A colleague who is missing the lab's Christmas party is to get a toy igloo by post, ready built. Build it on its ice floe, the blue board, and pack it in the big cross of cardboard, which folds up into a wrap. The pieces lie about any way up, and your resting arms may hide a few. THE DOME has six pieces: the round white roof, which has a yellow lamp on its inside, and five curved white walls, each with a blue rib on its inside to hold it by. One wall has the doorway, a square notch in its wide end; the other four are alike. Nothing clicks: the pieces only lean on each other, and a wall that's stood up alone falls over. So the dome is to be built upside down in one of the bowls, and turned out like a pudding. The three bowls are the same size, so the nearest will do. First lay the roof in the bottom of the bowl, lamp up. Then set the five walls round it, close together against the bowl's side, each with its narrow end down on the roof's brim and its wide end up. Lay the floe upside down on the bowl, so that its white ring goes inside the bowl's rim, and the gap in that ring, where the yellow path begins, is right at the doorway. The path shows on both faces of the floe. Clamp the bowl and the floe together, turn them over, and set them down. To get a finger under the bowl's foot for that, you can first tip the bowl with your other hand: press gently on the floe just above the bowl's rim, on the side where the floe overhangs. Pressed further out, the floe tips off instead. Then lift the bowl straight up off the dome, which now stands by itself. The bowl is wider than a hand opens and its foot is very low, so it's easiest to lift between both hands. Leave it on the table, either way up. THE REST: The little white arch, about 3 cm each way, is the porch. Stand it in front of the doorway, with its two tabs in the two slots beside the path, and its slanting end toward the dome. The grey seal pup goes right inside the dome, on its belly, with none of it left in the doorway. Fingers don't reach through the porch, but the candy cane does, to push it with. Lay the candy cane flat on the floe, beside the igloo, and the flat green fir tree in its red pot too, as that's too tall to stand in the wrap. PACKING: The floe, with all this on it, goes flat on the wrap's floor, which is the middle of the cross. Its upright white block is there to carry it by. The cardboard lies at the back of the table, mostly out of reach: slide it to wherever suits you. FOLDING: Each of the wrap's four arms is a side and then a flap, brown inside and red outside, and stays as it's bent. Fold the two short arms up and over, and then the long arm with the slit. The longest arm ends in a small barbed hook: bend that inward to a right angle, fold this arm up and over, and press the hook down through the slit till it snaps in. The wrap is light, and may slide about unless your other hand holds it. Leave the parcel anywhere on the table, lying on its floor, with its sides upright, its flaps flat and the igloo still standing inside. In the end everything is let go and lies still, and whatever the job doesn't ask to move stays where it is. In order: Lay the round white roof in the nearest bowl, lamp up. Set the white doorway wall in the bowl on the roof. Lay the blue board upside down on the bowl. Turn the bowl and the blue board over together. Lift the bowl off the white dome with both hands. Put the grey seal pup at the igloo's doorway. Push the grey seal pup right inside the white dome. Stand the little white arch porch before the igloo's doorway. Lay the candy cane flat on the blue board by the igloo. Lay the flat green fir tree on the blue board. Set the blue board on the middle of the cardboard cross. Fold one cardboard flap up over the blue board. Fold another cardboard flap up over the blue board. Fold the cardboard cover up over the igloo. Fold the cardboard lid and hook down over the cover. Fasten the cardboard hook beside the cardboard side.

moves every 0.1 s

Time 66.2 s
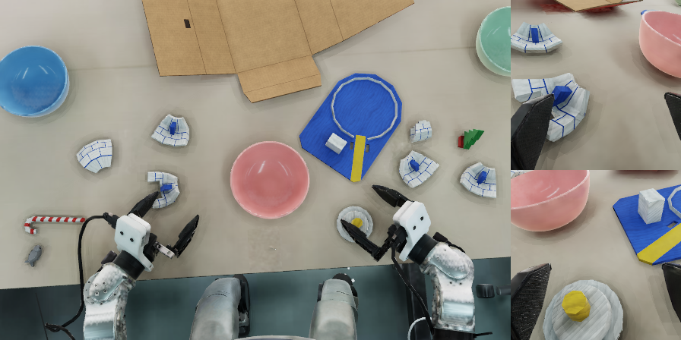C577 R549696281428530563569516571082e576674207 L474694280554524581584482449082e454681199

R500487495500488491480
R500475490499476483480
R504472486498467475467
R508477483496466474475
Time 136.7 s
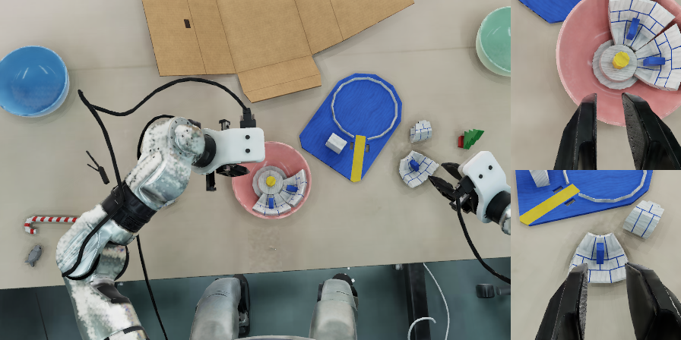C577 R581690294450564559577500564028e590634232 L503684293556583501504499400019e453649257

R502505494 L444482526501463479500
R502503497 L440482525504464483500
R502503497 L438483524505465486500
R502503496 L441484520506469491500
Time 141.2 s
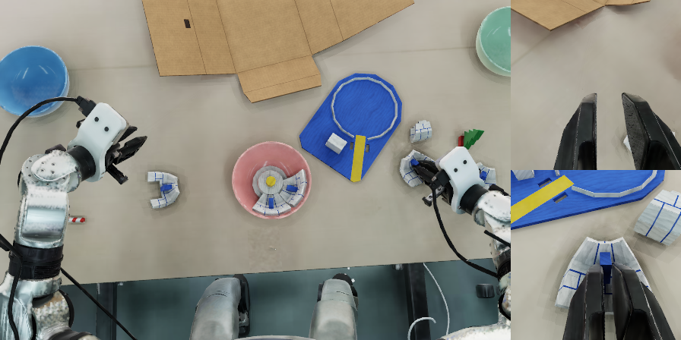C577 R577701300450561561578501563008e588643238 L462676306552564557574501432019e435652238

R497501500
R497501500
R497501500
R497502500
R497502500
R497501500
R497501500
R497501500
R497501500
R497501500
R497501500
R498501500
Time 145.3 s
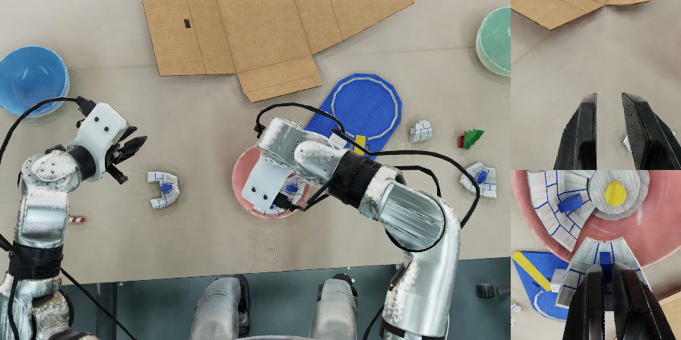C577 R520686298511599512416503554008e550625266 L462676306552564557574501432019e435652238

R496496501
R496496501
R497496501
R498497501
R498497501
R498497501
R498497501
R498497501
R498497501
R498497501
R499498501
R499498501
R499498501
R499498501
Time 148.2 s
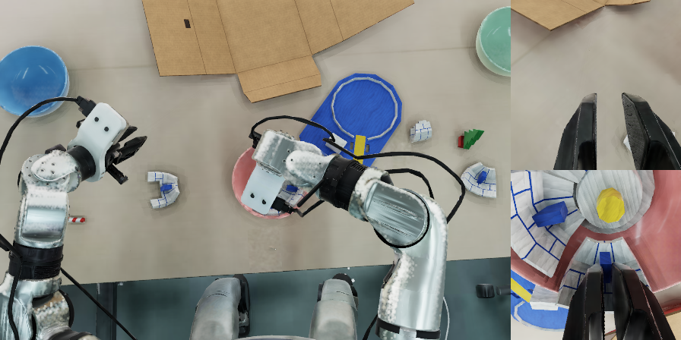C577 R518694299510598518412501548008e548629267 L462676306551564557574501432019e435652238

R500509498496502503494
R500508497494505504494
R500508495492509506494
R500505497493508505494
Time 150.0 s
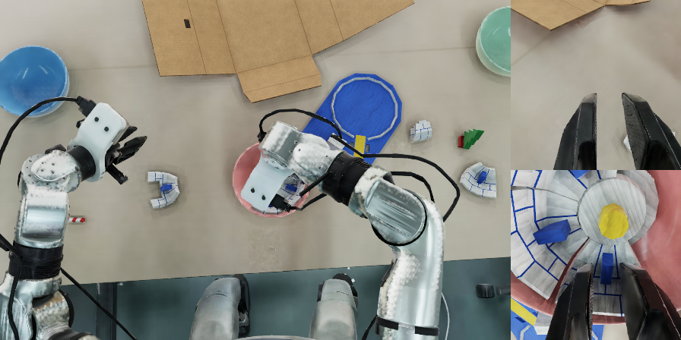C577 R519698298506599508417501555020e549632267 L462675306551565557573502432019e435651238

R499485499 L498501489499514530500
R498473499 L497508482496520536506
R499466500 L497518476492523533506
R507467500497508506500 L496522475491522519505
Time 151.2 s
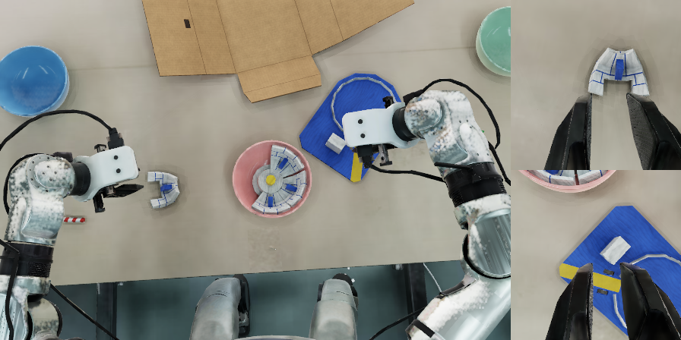C577 R547681304451587504494492599020e574633256 L459687289558580517524503403026e434648236

R550487517499546526500 L501505495499506491500
R552487517501546524500 L500505495499505492500
R551487517503545522500 L500505495499505492500
R546488515505539517500 L500503497499503495500
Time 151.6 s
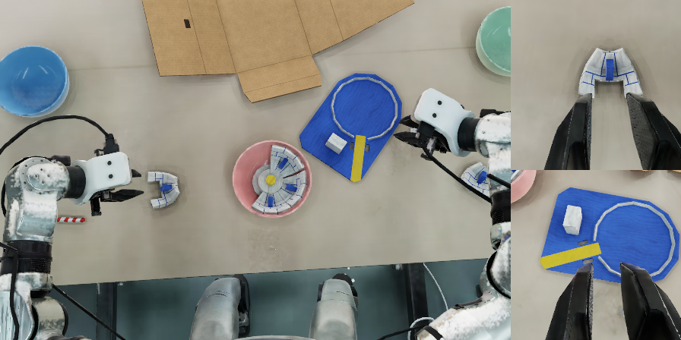C577 R565679309440572534548498588020e581635250 L459689287565575512518500402026e434651236

R540490513505533513500 L501501499500501497500
R524493509504520508500
R513495505502510504500 L502499500e499495501
R506497502501504501500 L502499500e500495501
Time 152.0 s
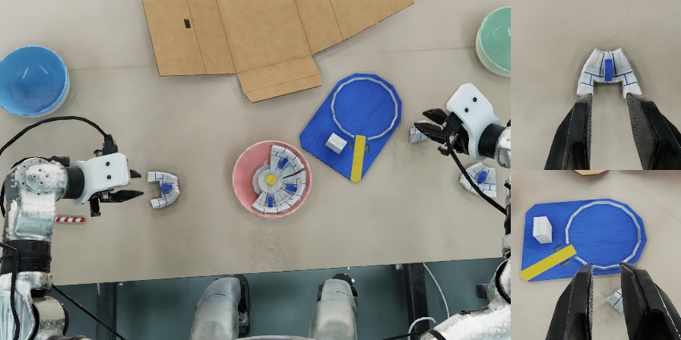C577 R571677312442566549565501576020e583636247 L459689287566574512518500402026e434651237

R506498500
R504498500
R504498500
R504498500
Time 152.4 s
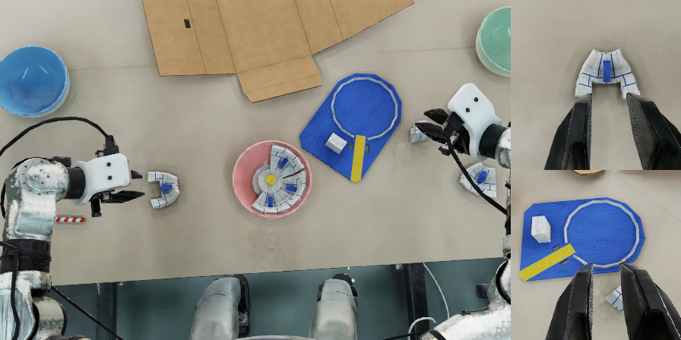C577 R572677313443566549566501575020e583636247 L459690286567574511517499402026e434650237

R504498500
R504498500
R504498500
R504498500
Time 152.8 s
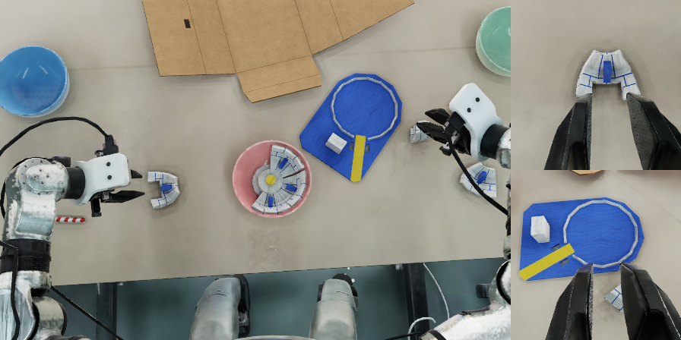C577 R572677313443566550566501575020e583635247 L459689286567573512518499402026e434650237

R502499500
R502499500
R502499500
R503499500
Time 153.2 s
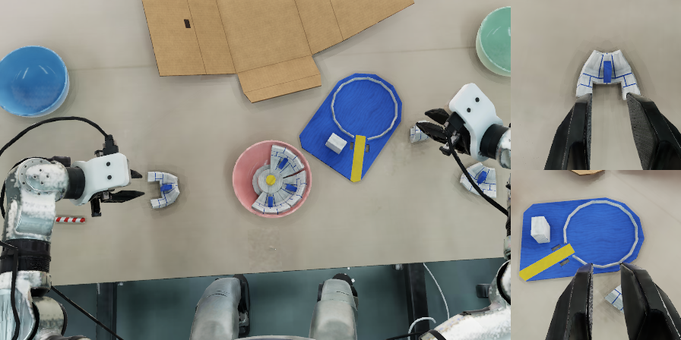C577 R572677313443566550567501575020e583635247 L459689286567573512518500402026e434650237

R503499500
R503499500
R503499500
R503499500
R502499500
R502500500
R502500500
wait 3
L506509500
L511516500
L511516499
L510516498
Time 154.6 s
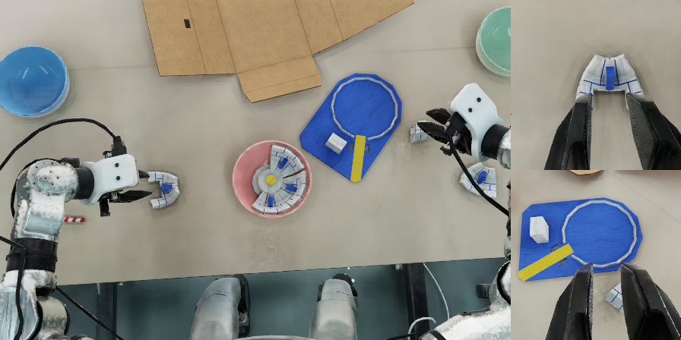C577 R572676313444565550567501574020e583635247 L462693287567573513518501402026e435652237

L509515499
L510516499
L507512498
L506510498
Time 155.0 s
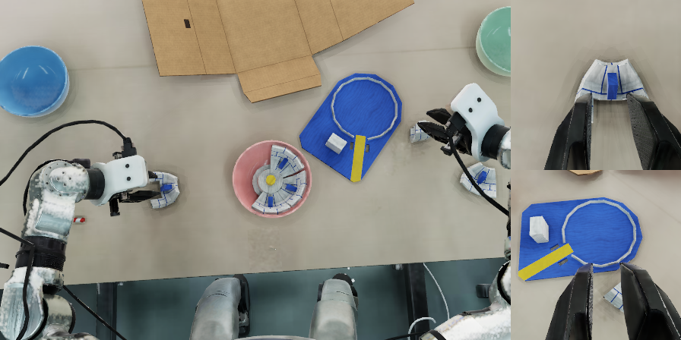C577 R573676313444565550567501574020e583635246 L464696288567573513518501402026e436654238

L506510498500500501500
L507510498
L506509498
L506509498
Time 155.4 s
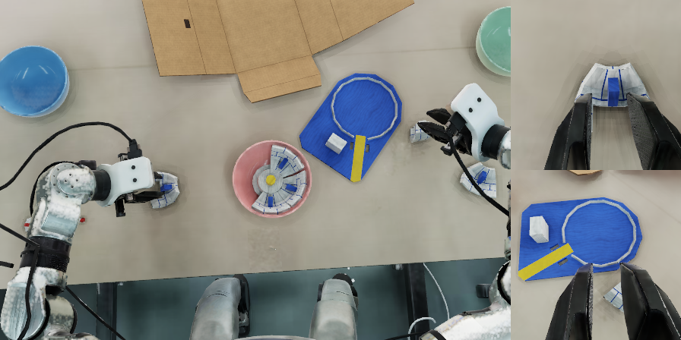C577 R573676313444565550567501574020e583635246 L466698288567573514519502402026e436654238

L506509498
L504508498
L503506498
L502505497
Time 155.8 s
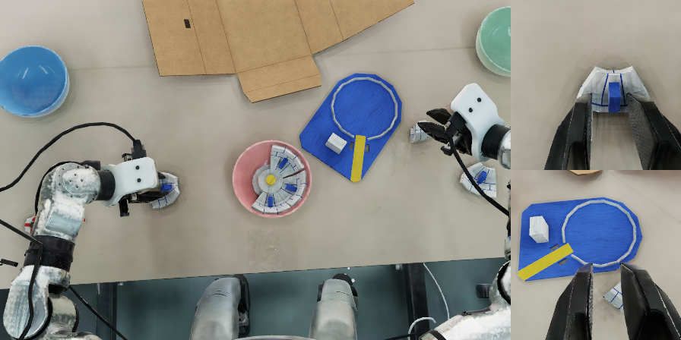C577 R573676313444565550567501574020e583635246 L467699288567573514519502402026e436655238

L501504498498501500474
L501504498499501500474
L501503498499501500488
L501503498499501501493
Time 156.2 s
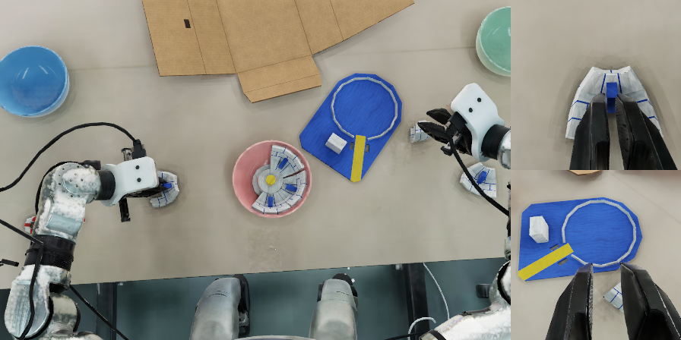C577 R573676313444565550567501574020e583635246 L467700288567573514519501402007e437655238

L502503497499501500493
L501503497499501500493
L501503498
L501503498
L502503498
L502503498
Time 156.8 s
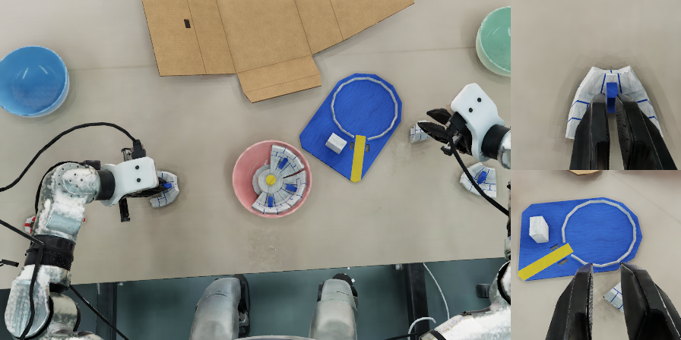C577 R573676313444565550567501574020e583635246 L467700288567573514518502402007e437655238

L502503498
L502503498
L501503498
L501503497
L501493498
L502484498
L504472499500500501493
L507462502
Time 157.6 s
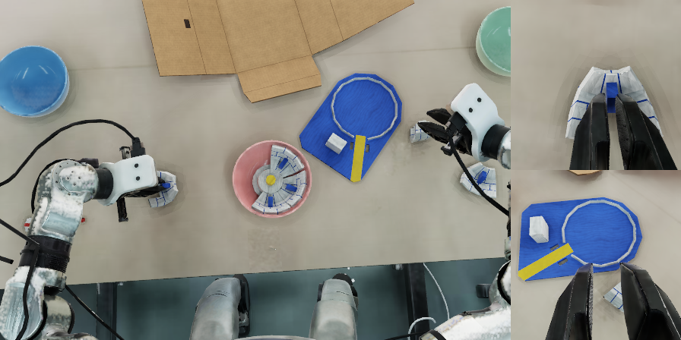C577 R573676313444565550567501574020e583635246 L467694288566574513518501402007e436652238

L515462502500498501493
L521465502500497502493
L526470502500497503493
L527473502500498505493
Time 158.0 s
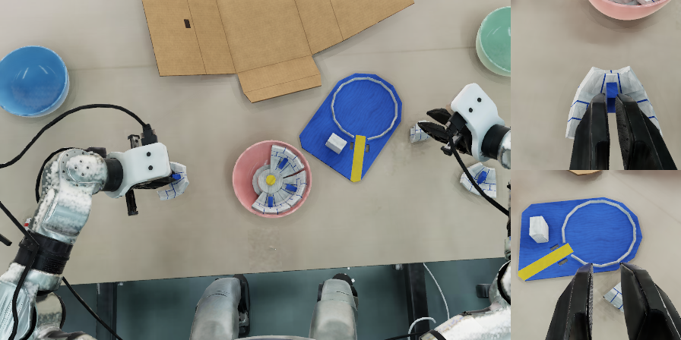C577 R573676313444565550567501574020e583635246 L475682289563576515520502402007e436647240

L530476502499500508493
L532479501499502510493
L531484501499507516493
L530488501500510520493
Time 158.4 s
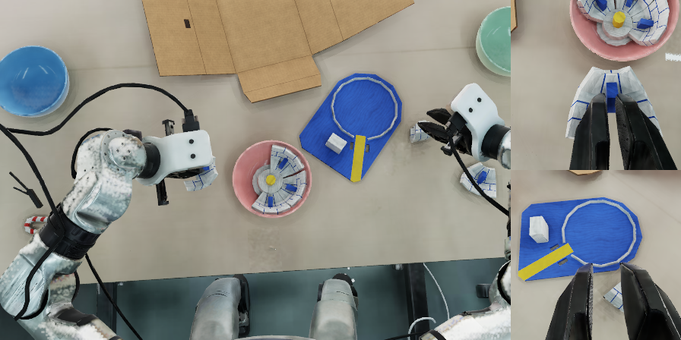C577 R573676313444565550567501574020e583635246 L488673290554584511513504401007e442641249

L529495503502518525493
L526500505503523528493
L520506508505529531493
L516509509507532532493
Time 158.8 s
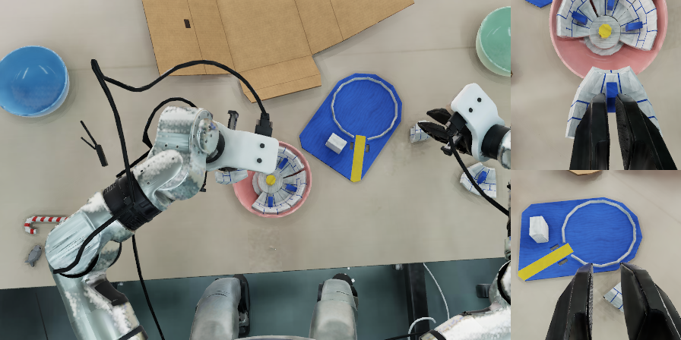C577 R573676313444565550567501574020e583635246 L500672291525597500477506403007e458634260

L511513511510533530493e541483510
L509513512512533528493e537485505
L507516512513531525493
L508517512513530522493
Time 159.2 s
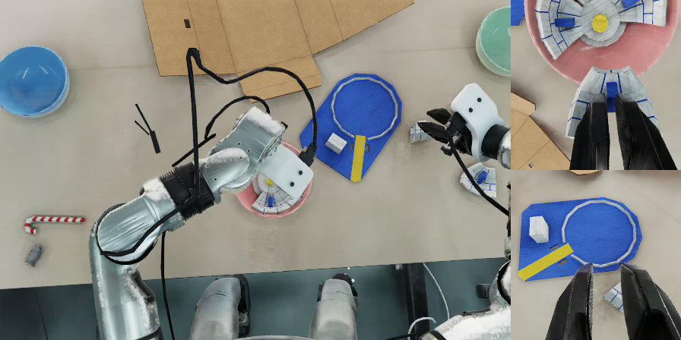C577 R573676313444565550567501574020e583635246 L504678294494600507438502421007e471630263

L506517514515527519493
L506516514515525517493
L503509511510515511493e513495499
L501502507506507505493e508494498
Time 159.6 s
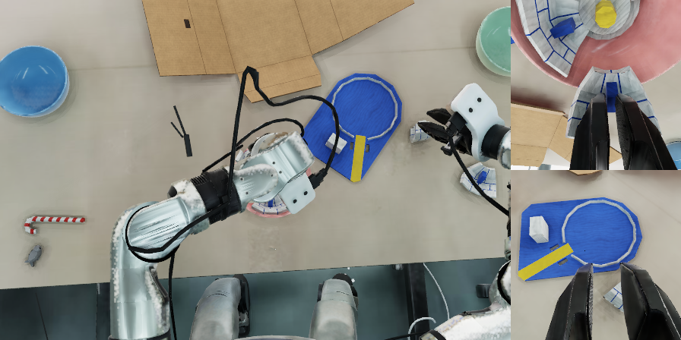C577 R573676313444565550567501574020e583635246 L505684297481596523420498440007e476631264

L499498504
L500499502
L499498503
L500497503
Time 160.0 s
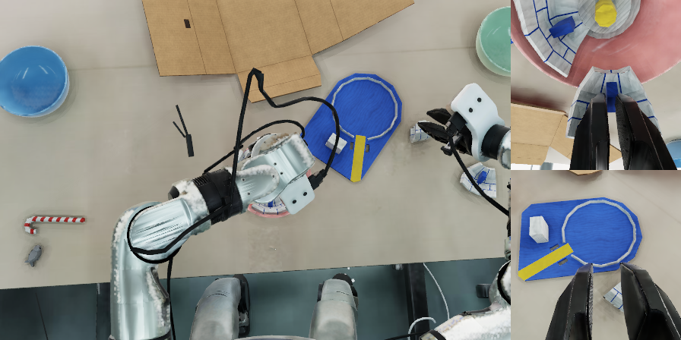C577 R573676313444565550567501574020e583635246 L505684297481595524420498441007e477630263

L500497503
L500497503
L500497503
L500497503
L500497503
L500498502
hold
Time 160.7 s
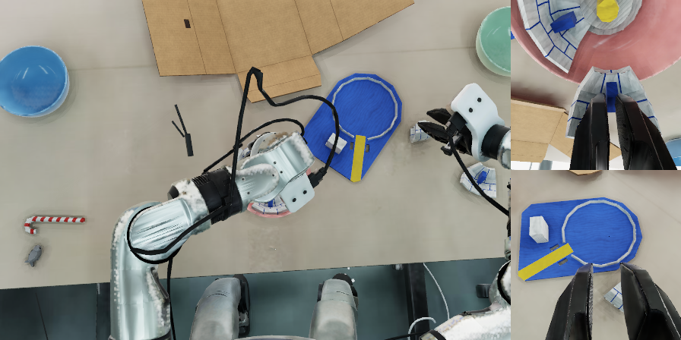C577 R573676313444565550567501574020e583635246 L505683298480595524420499440007e477630263

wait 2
L500506500502497502493
L500514499504494504493
L499519499504492505493
L497521499504493505493
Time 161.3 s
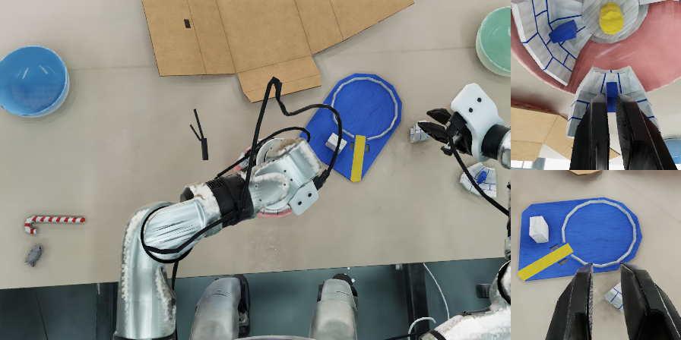C577 R573676313444565550567501574020e583635246 L506688297475593526423498436007e480632263

L497519501502496502493
L497516502500498500493
L498514501e503503500
L500512500497501498493e502501500
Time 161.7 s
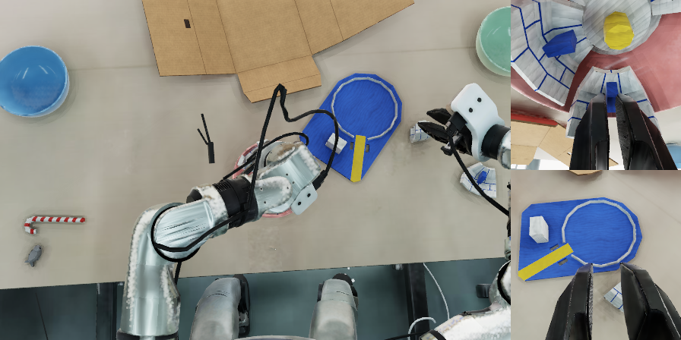C577 R573676313444565550567501574020e583635246 L506693297474593527425498434007e481635264

L500512497495502497493
L501510499494502496493
L499509499495501497493
L501508498494503496493
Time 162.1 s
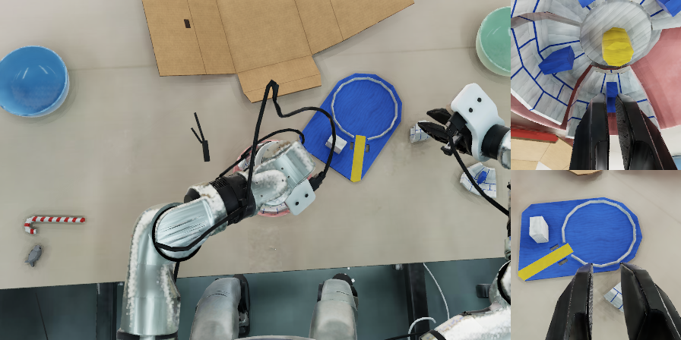C577 R573676313444565550567501574020e583635246 L506695297479595522423497437007e481635264

L503507497493506495493
L502505498494504496493
L501503498496502497493
L501503498498500498514
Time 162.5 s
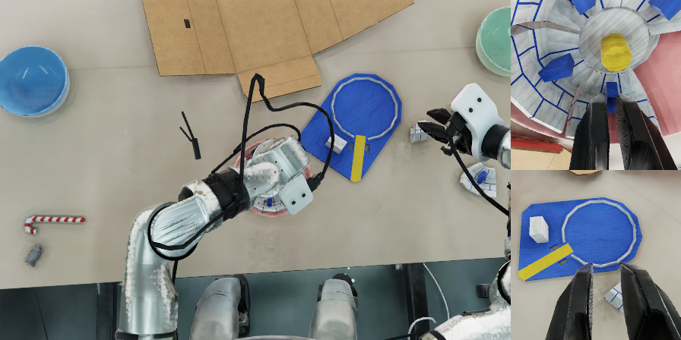C577 R573676313444565550567501574020e583635246 L506696297483597519420498440009e480636264

L501503498499500499513
L500503498499500499509
L500503498
L500503498
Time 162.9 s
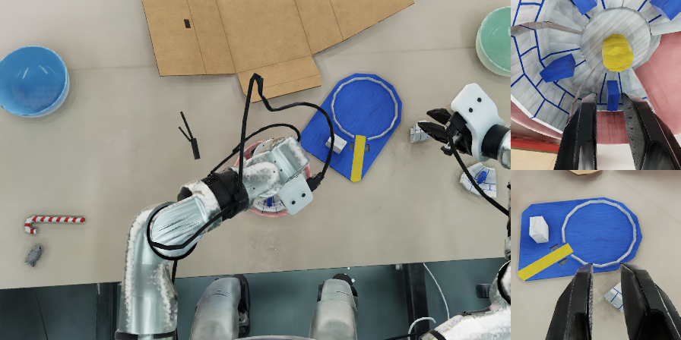C577 R573676313444565550567501574020e583635246 L507696297484597519420498440019e480636264

L500502498
L500502498
L500502498
L500502498
L500502498
L500502498
L500502498
L500501499
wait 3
R513503501504495484500 L501493498
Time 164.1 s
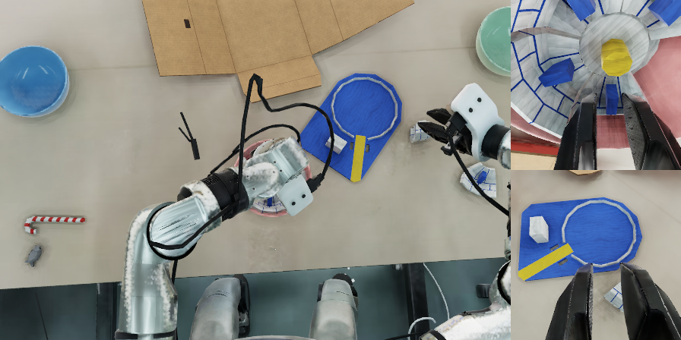C577 R573676313444566551567499574020e583635246 L507697297485597518420498440019e480636264

R526506501508490469500 L502485497
R533508500511486459500 L503473495
R532508500511484458500 L504465495500499500500
R524506499510481460500 L499459497496491492500
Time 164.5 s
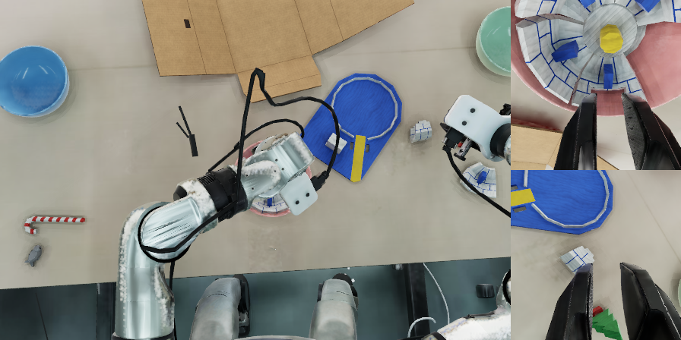C577 R584679313468577555546462580020e584633245 L507687296485597517421499439019e477631263

R520504499508479462500 L494456499492484485500
R516502497507478465505 L484456504489474475500
R513502497505477467505 L481457507487467469500
R510503494504476469500 L473461511488462466500
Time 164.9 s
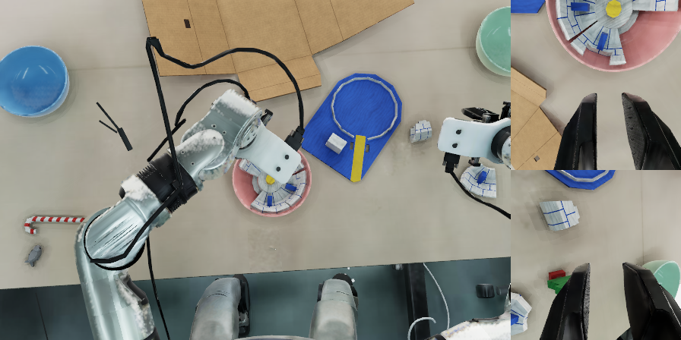C577 R590679313486581558505442582024e585631243 L500672298511599506449511415019e466626261

R508504493502476471500 L470468512488461465500
R507506490500476472500 L461474515491459466500
R505507489499475474500 L456477516493458467500e461502481
R505509486496475475500 L447483516496458469500
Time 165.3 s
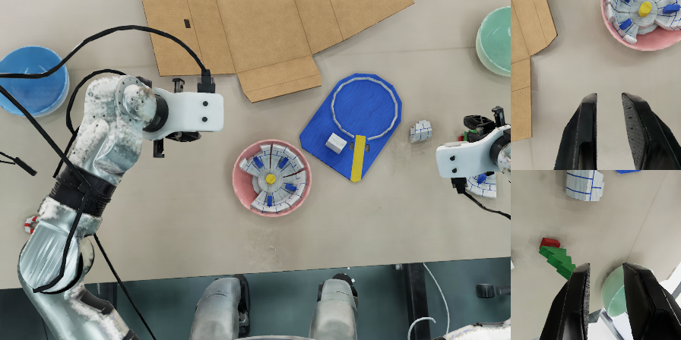C577 R593680310495582557464445575024e585629241 L483663303546588514506513401019e450627254

R505511484495475476500 L441490514497458471500
R507512481493476477500 L440498509499462475500
R509513478491477478500 L444497507503465479500
R510513477489478480500 L453500503504472484500
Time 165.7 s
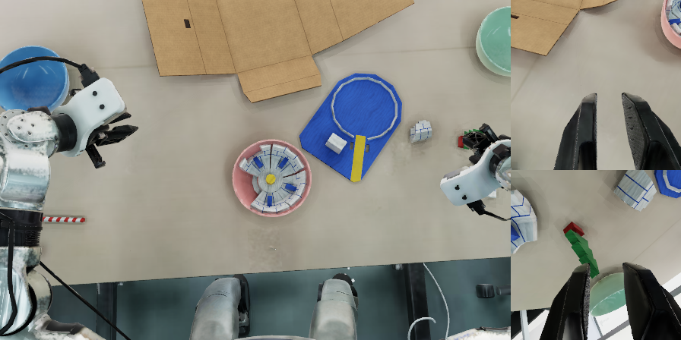C577 R596684304502586551432463563024e586628239 L459663306555573541556505417019e438631243

R511513476489480481500 L462502501504478487500
R512512476489483483500 L470504500504484490500
R513511477489485485500 L473505500504486491500
R512509480489487487500 L485502500503492494500
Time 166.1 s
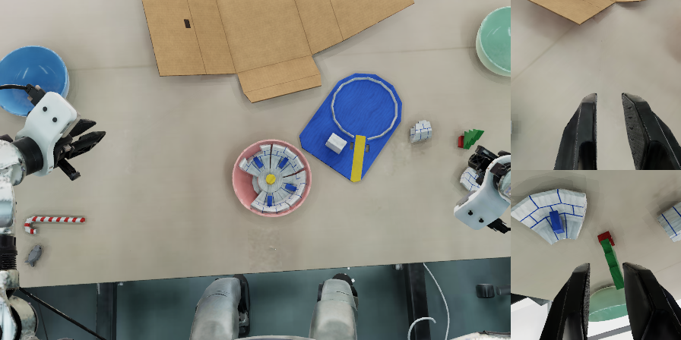C577 R600687296509590543416484551024e586627238 L447666305552566554572500431019e434633237

R513508480490489488500 L495498501502496497500
R513506481491491490500 L501497501
R512506482491492490500 L501498500
R508504489493495493500 L502498500
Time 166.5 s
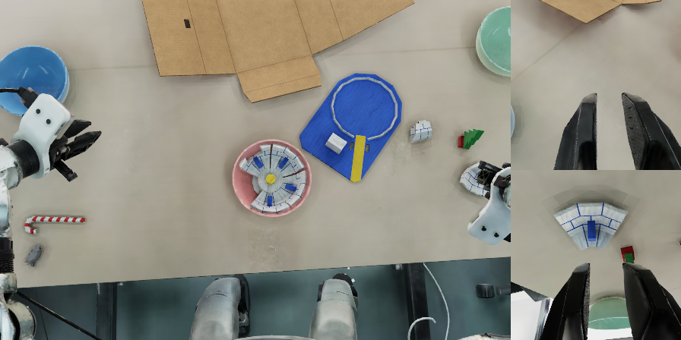C577 R604688291514592536410497544024e586626237 L447666305551565556574500432019e434633236

R504503494496497496500 L502498501
R502502497498498498500 L502498501
R502502499 L501498501
R502502499 L502498501
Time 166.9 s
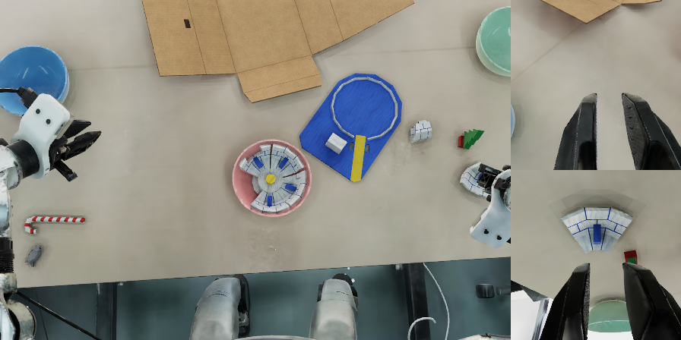C577 R604688290515593534409500542024e587626237 L446666305551565556574500433019e434633236

R502502499 L502498500
R502501499 L503498500
R502502499 L503498500
R501501499 L502498501
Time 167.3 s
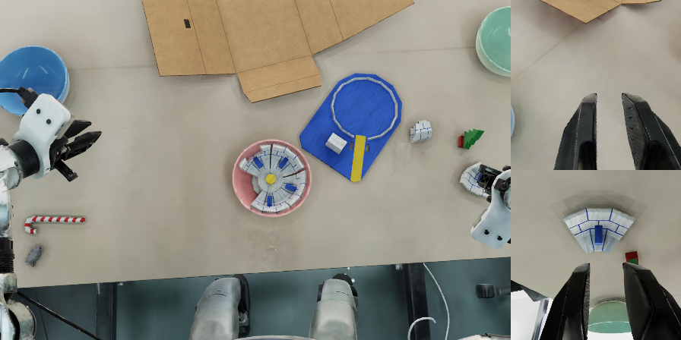C577 R605689289516593534409500542024e586626237 L447666305551565556574500433019e434633236

L501498501
L501498501
L502498500
L503498500
L503498500
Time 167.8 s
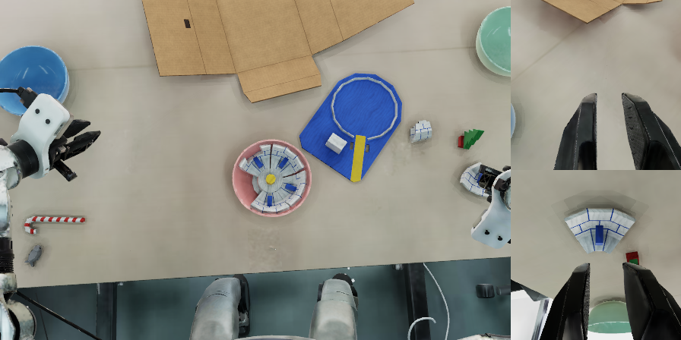C577 R605689289516593534409501542024e586626237 L446666305551565556574500433019e434633236

L502498500
L502498501
L502498501
L502498500
L502498500
L502498500
L502498501
L502498501
L502498500
L502498500
L502498500
R503510503501501500500 L502498500
R506518506 L502498500
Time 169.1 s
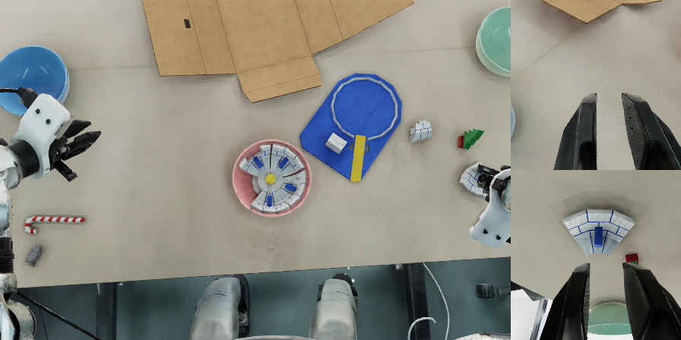C577 R605691290516593534409501541024e586627238 L446666305551565556574500433019e434633236

R507516505501502499500 L502498500
R508513504502502499500 L502498501
R508513503 L502498500
R506514504501502500500 L502499500
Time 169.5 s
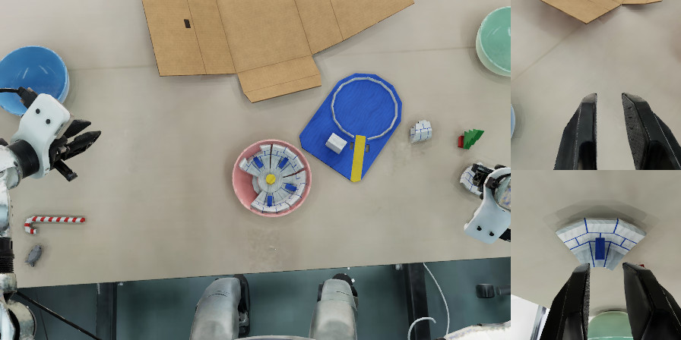C577 R606697292517592535409501541024e586630241 L446666305551565557574500433019e434633236

R506508502 L502499500
R506506501
R505507501
R505508501
